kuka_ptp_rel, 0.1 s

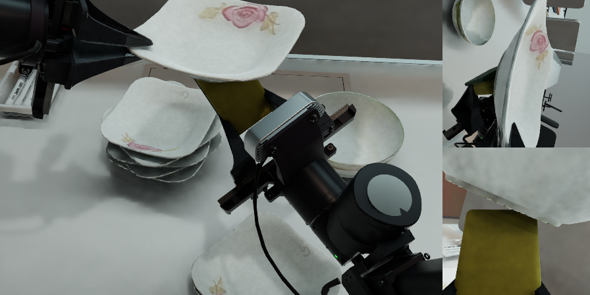R joints 35 99 38 75 -7 -19, 379 -22 234, 73 64 23, 56 -76 33, 47. L joints -15 85 87 -37 45 -67, 361 85 323, 36 -84 -40, 24 -33 91, 9. Camera -25 -28 609, 67 5 -74, 8 -100 0

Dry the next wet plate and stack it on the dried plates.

R: PTP_REL {A1 3.05, A2 1.78, A3 2.27, A4 -0.16, A5 5.16, A6 -1.12}
R: GRIP(2.4)
L: PTP_REL {A1 -0.11, A2 -0.17, A3 -0.26, A4 0.27, A5 0.46, A6 -0.12}
L: GRIP(0.0)
